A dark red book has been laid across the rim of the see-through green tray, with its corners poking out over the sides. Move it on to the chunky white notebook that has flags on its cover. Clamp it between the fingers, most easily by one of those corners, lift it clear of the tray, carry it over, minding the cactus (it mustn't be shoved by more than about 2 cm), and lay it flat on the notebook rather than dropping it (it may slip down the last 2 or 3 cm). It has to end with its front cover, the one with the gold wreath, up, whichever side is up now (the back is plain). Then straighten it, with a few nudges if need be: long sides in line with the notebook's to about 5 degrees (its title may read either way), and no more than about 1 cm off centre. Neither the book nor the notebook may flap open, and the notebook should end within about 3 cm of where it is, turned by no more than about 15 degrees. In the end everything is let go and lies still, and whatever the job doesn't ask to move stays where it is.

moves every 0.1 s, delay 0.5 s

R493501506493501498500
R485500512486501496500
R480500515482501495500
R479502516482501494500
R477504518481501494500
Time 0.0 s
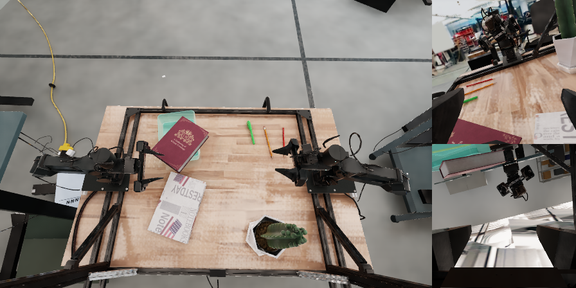C564 R554681321400503508492478403080 L451682318600501499498531405080

R476504520481501495500
R474505519481500495500
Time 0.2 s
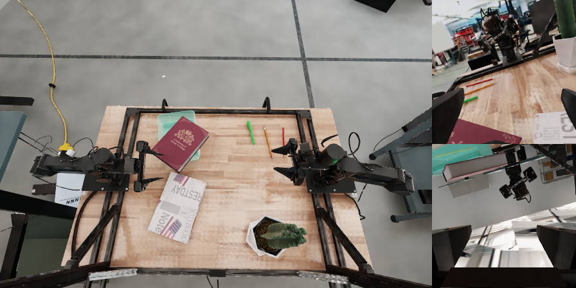C564 R553682323401506509490472404080 L451682318600501499498531405080

R474507521482500495500
R473507522482500496500
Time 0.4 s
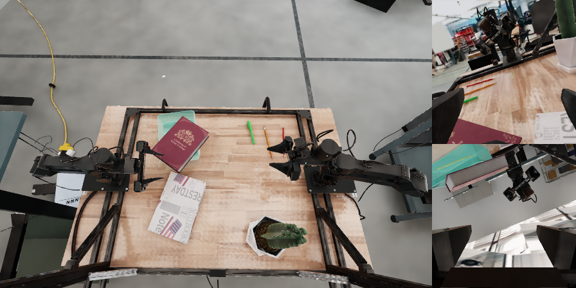C564 R549682326401511508488460409080 L451682318600501499498531405080

R472508522482500496500
R481506514489500498500
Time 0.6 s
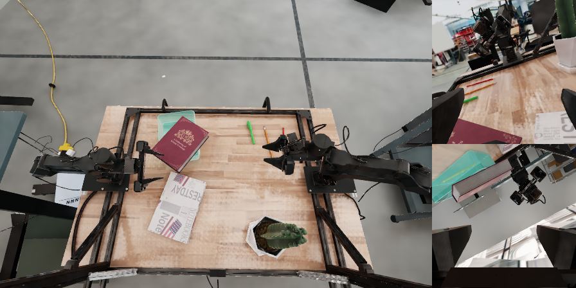C564 R544683330402517508485449415080 L451682318600501499498531405080

R482507514489499498500
R477510517486499498500
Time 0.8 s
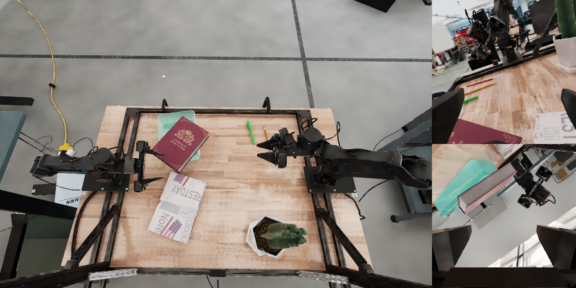C564 R537685336403523505481436425080 L451682318600501499498531405080

R481507515488499498500
R481508516488499498500
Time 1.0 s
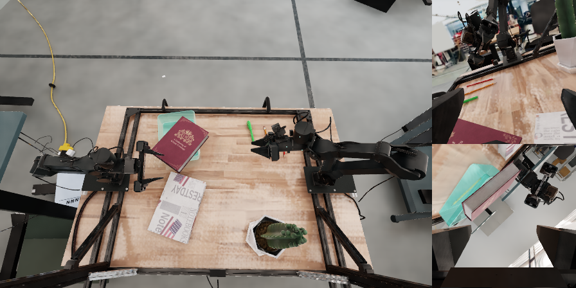C564 R533687340403525503480430432080 L451682318600501499498531405080

R477511520486499498500
R481508517488500499500
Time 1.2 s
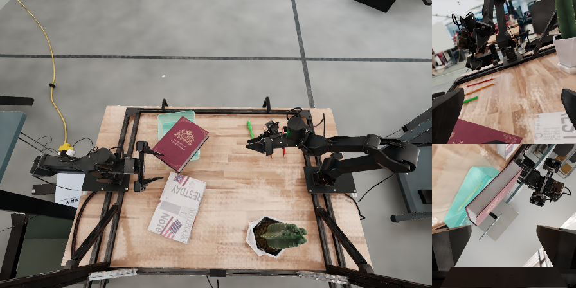C564 R529689343404528500478424439080 L451682318600501499498531405080

R481509516488500499500
R478512519486499499500
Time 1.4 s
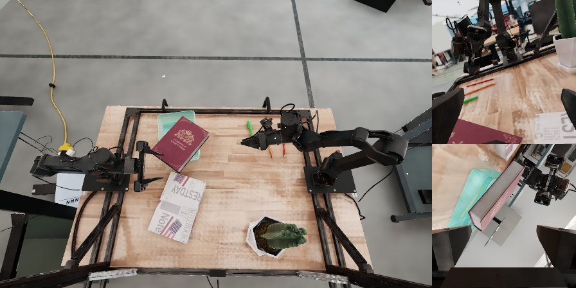C564 R525690346404528498477419446080 L451682318600501499498531405080

R481509517488499500500
R483510515489499500500
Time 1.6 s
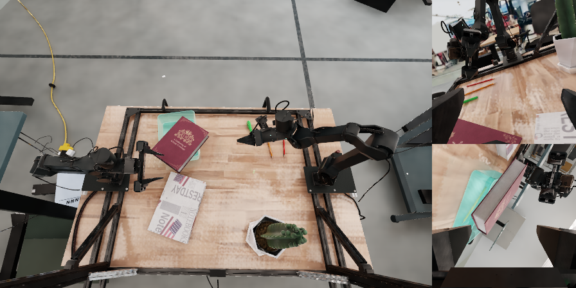C564 R520693351405530494476414455080 L451682318600501499498531405080

R482510516489500500500
R482509515489500499500
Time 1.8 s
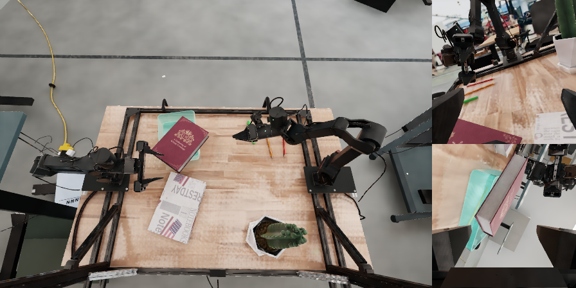C564 R518694354405530493475412460080 L451682318600501499498531405080

R487506510493500499500
R489505507495499500500
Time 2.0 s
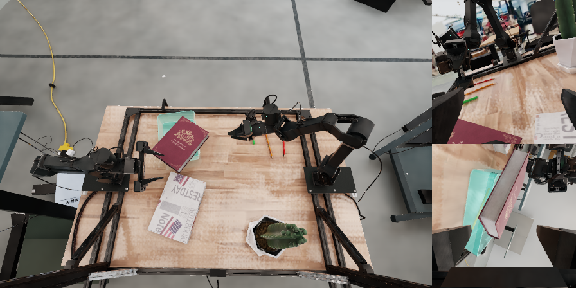C564 R514697358405529490475408470080 L451682318600501499498531405080

R490506505495499500500
R491505505496499500500
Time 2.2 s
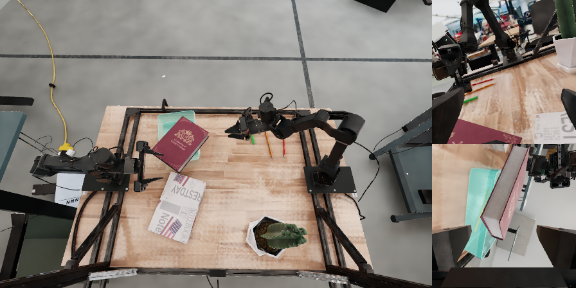C564 R510699361405529487475406476080 L451682318600501499498531405080

R492503503497500500500
R493501503
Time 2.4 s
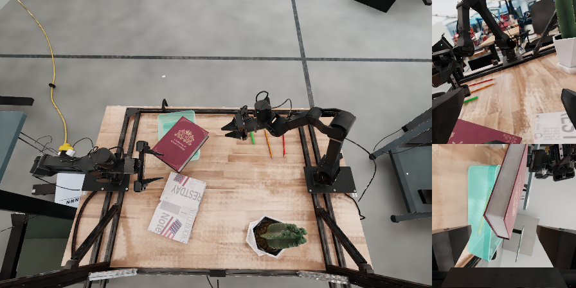C564 R506701364405528485474405484080 L451682318600501499498531405080

R494502502498500500500
R495502502
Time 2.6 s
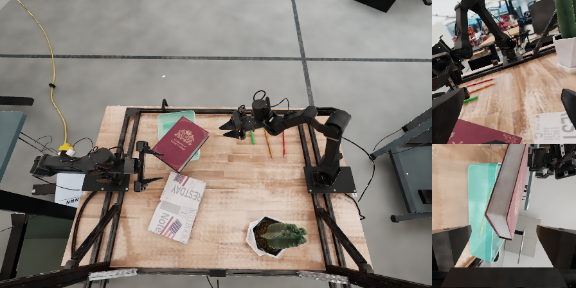C564 R504703365405528484474404487080 L451682318600501499498531405080

R496502501498500500500
R496501502
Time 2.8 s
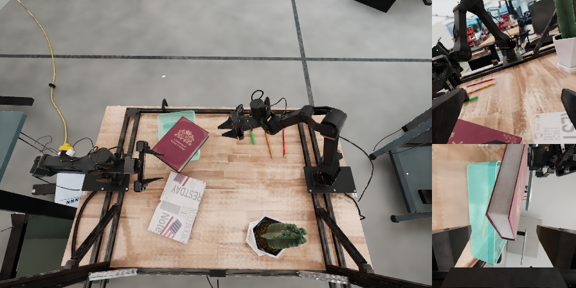C564 R503703366405527483474404489080 L451682318600501499498531405080

R496502502498499500500
R496500501
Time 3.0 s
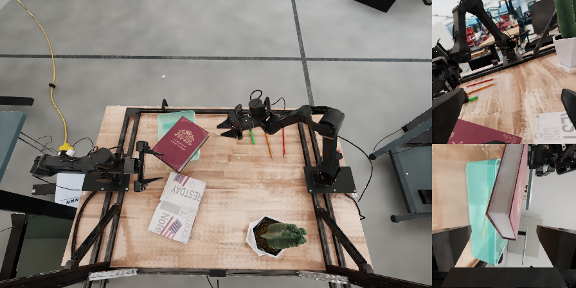C564 R502704367405527483474404491080 L451682318600501499498531405080

hold
hold
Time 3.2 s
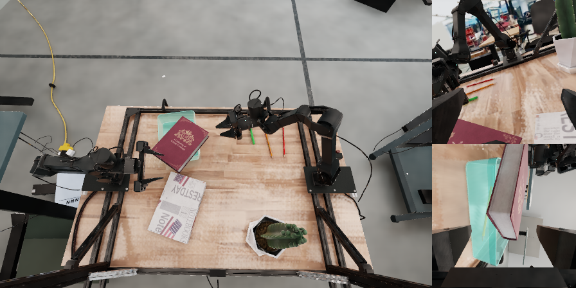C564 R501704367405527483474404492080 L451682318600501499498531405080

hold
hold
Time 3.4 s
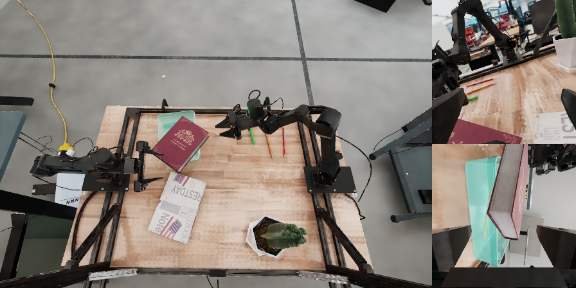C564 R501705367405527483474404493080 L451682318600501499498531405080

hold
hold
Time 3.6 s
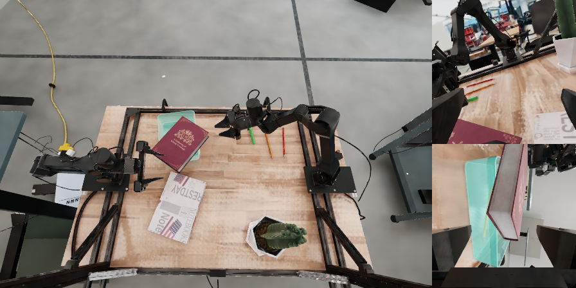C564 R500705368405527482474404493080 L451682318600501499498531405080

hold
R489502498
R479506496
R475507494
R478504496
R483502497
R486502497
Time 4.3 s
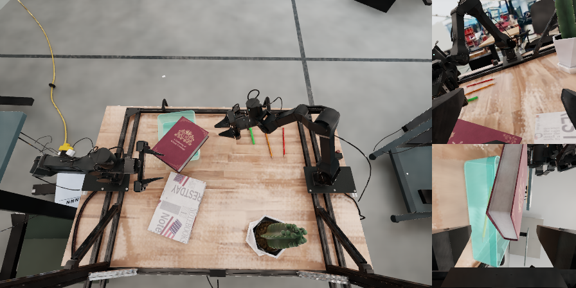C564 R499705368405527481474404493080 L451682318600501499498531405080

R488502498
R490501498
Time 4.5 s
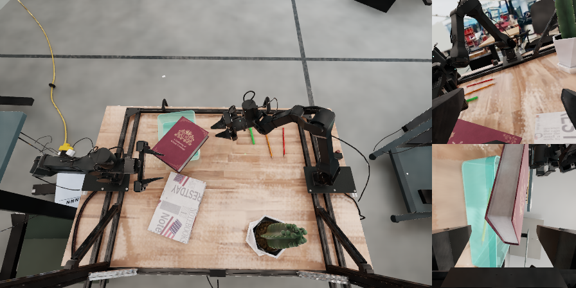C564 R495706366405527481474404494080 L451682318600501499498531405080

R492501498
R496500499
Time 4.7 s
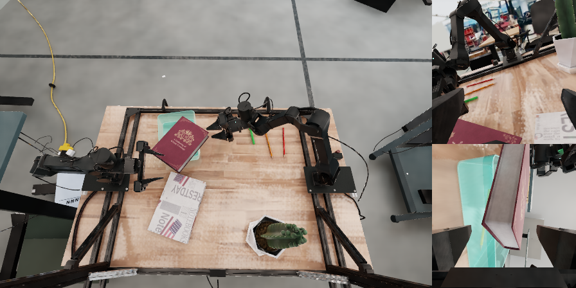C564 R490707366405527481474404494080 L451682318600501499498531405080

R497500500
R496501499
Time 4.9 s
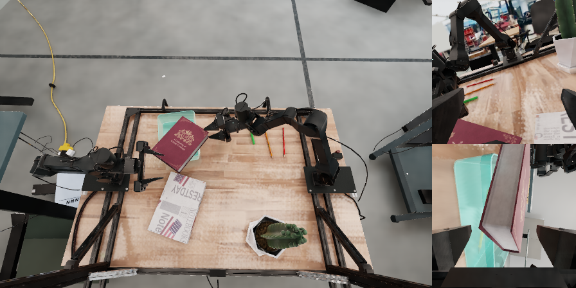C564 R488708365405527482474404493080 L451682318600501499498531405080

R495500499
R495501499
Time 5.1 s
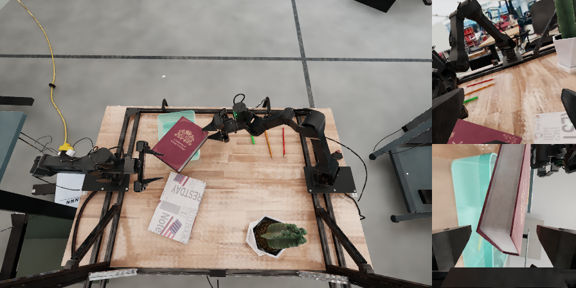C564 R486708365405527481474404493080 L451682318600501499498531405080

R495500500
R496501499
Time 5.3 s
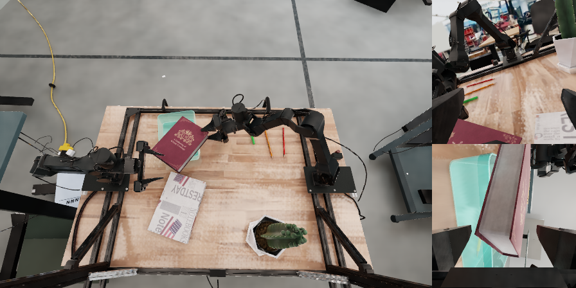C564 R485708365405527481474404493080 L451682318600501499498531405080

R498501499500500500460
R500501500500500500460
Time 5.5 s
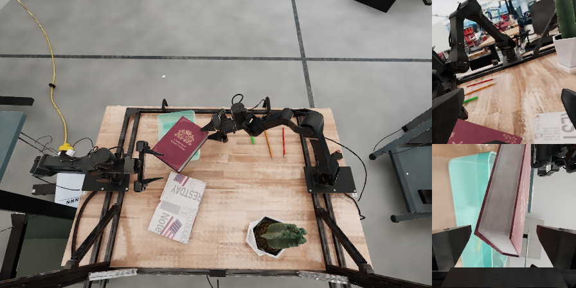C564 R484708365405527482474404493080 L451682318600501499498531405080

R500500500500500500460
R500500499500500500460
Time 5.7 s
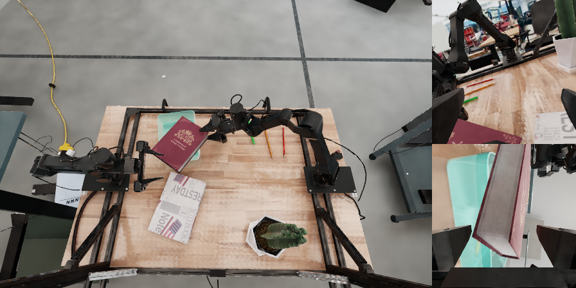C564 R483708364405527482474404493080 L451682318600501499498531405080

R500500500500500500460
R500499500500500500460
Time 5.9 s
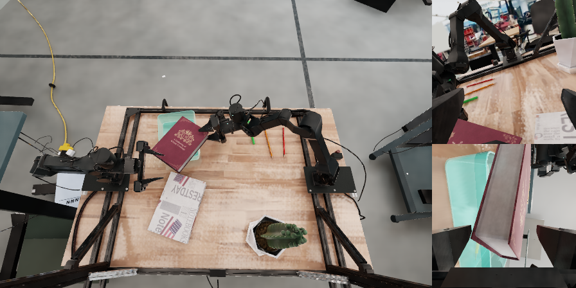C564 R482708364405527482474404493074 L451682318600501499498531405080

R500500500500500500460
hold
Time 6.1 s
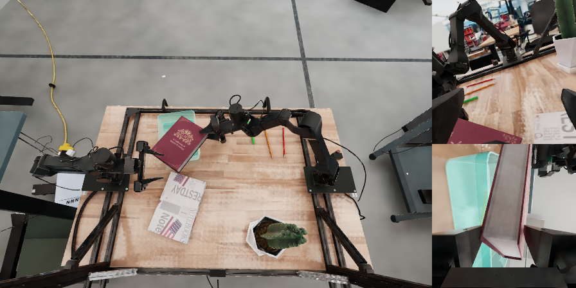C564 R482708364405527482474404493047 L451682318600501499498531405080

hold
hold
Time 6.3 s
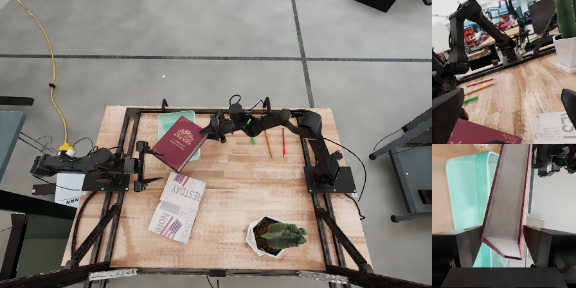C564 R482708364405527482474404493047 L451682318600501499498531405080

hold
hold
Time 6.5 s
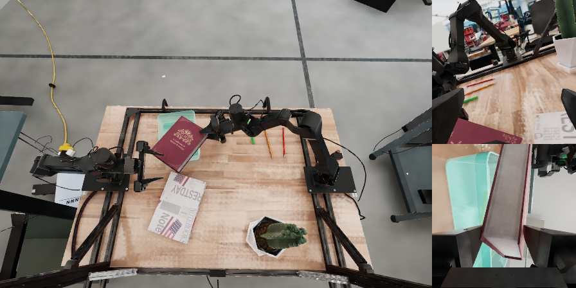C564 R482708364405527482474404493047 L451682318600501499498531405080

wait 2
R500491500499500507490
R500483500497500514490
R501478500496500518460
R501476500497500518460
R514478501498501509460
R527482501498502499460
R521490500498502496490
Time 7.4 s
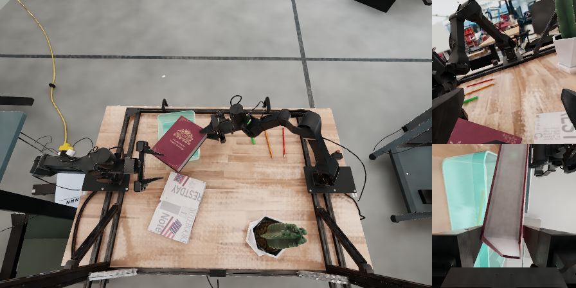C564 R482706364403518482482402495044 L451682318600501499498531405080

R522492498498502496490
R529491495498502495490
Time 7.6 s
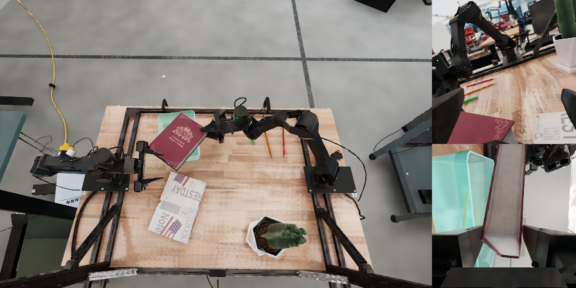C564 R482701365402505482495400498044 L451682318600501499498531405080

R534491496499502495490
R531491488500501494490
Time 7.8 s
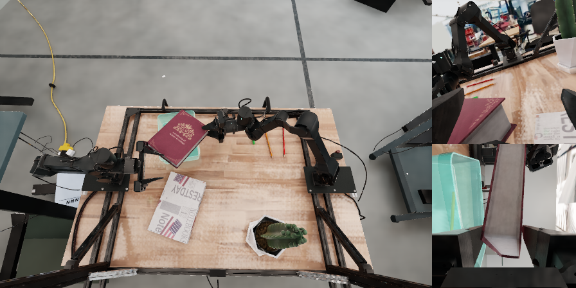C564 R486698365402504483496400499044 L451682318600501499498531405080

R529492480500500493490
R526493479501500492490
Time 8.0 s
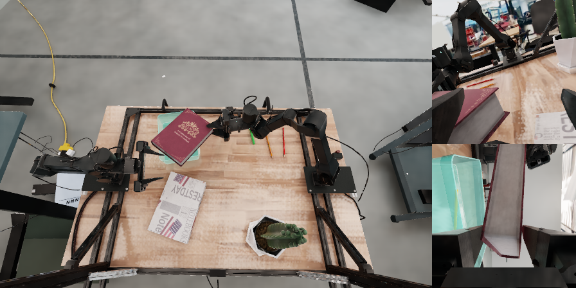C564 R490696365402507484493400501044 L451682318600501499498531405080

R515495473502498493490
R506496466503497494490
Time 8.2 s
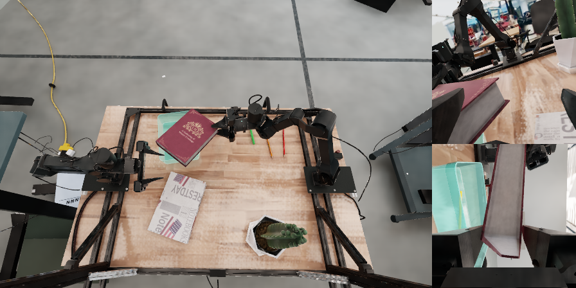C564 R498694364402511486488401503044 L451682318600501499498531405080

R502498464503496495490
R496500465503496496490
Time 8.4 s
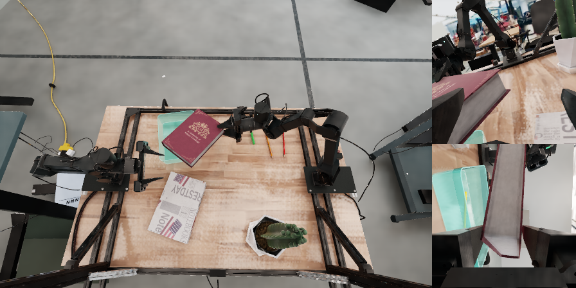C564 R504693360402516486483401503044 L451682318600501499498531405080

R491500465502495498490
R489500465502495498490
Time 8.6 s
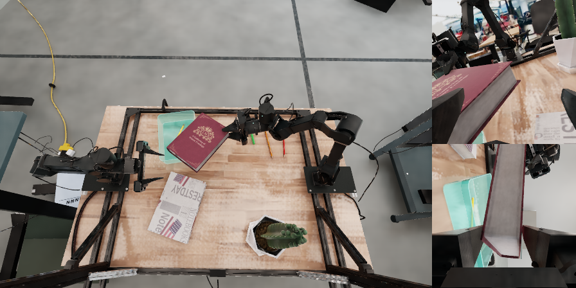C564 R507692357403520486479402502044 L451682318600501499498531405080

R486502468501495500490
R483504468500495501490
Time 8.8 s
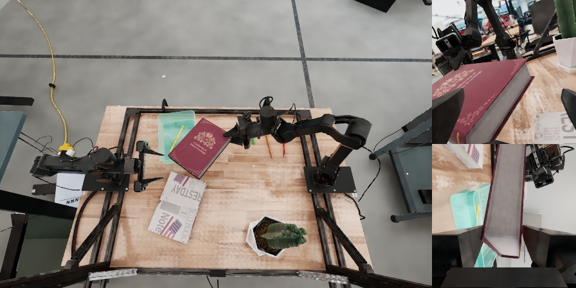C564 R508691349404525484475403500044 L451682318600501499498531405080

R482504469499496501490
R481505470497496501490
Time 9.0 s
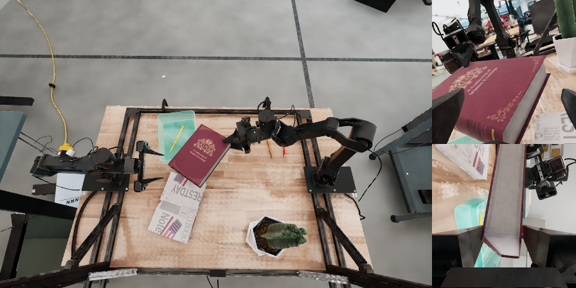C564 R507692342406528481472404497044 L451682318600501499498531405080

R479506471496496502490
R479506472496496503490
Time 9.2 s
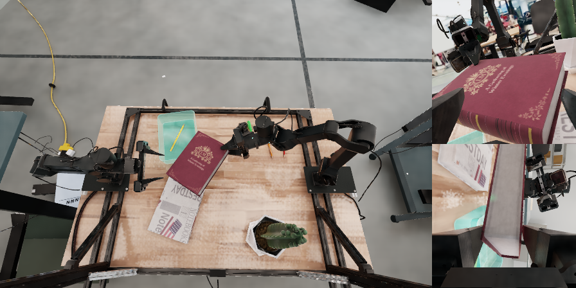C564 R505692336407529478471404495044 L451682318600501499498531405080

R477506474495496504490
R477508475495495504490
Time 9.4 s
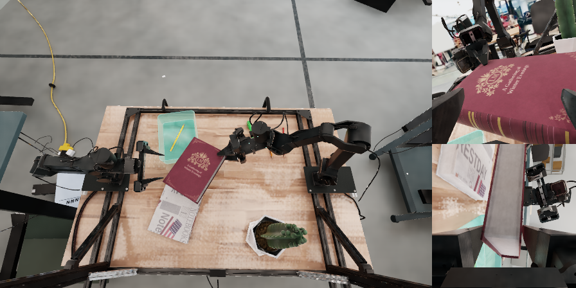C564 R500694328408529474472404494044 L451682318600501499498531405080

R479507478495495504490
R486504485496497503490
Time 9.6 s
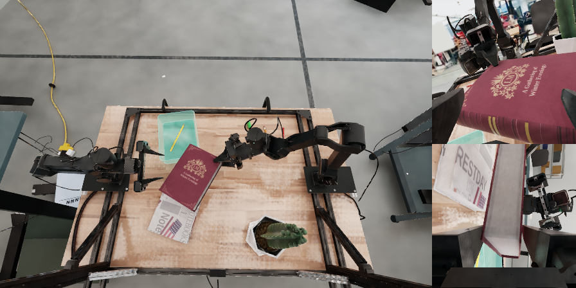C564 R497695323408528472472404495044 L451682318600501499498531405080

R487500488498497503490
R487499489499496503490
